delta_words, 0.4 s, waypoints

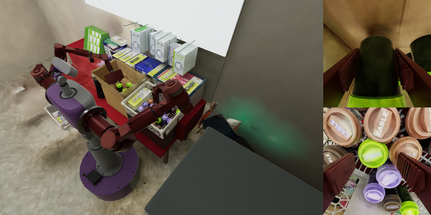R -24 1037 794, 5 100 4, 17 -5 98, 56. L -393 1087 1172, 38 77 -51, 79 1 61, 43. Camera 1137, 0 76 65, 100 0 0

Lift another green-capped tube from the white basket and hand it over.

R down 1 close 44 L right 7 down 3 near 5 tipaway 0 close 7
